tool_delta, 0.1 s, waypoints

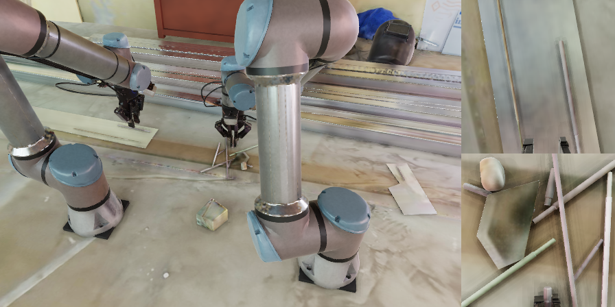R 6 782 971, 0 100 -1, -99 0 12, 8. L -356 725 1020, 0 100 0, 46 0 89, 24. Camera 795, 0 65 76, 100 0 0

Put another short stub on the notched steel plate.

R500500477500500499492 L479517480500500510499
